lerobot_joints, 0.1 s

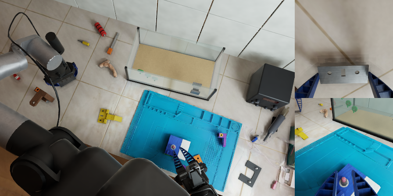R joints -25 -78 74 -132 90 12 39, 248 -41 84, 40 84 -36, 90 -43 -1, 22. L joints 43 94 16 -104 91 57 18, 189 521 19, 0 1 -100, 95 -31 -1, 75. Camera 127 12 1055, 21 17 -96, 64 -77 0
{"right_j1.pos": -25.2, "right_j2.pos": -78.0, "right_j3.pos": 74.3, "right_j4.pos": -131.6, "right_j5.pos": 89.9, "right_j6.pos": 12.5, "right_j7.pos": 39.0, "right_grip.pos": 22, "left_j1.pos": 43.5, "left_j2.pos": 93.7, "left_j3.pos": 15.8, "left_j4.pos": -104.2, "left_j5.pos": 90.8, "left_j6.pos": 57.0, "left_j7.pos": 18.2, "left_grip.pos": 74}

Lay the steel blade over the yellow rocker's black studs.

{"right_j1.pos": -25.2, "right_j2.pos": -78.0, "right_j3.pos": 74.3, "right_j4.pos": -131.6, "right_j5.pos": 89.9, "right_j6.pos": 12.5, "right_j7.pos": 39.0, "right_grip.pos": 21, "left_j1.pos": 51.6, "left_j2.pos": 89.5, "left_j3.pos": 32.8, "left_j4.pos": -107.3, "left_j5.pos": 91.2, "left_j6.pos": 66.4, "left_j7.pos": 19.1, "left_grip.pos": 34}
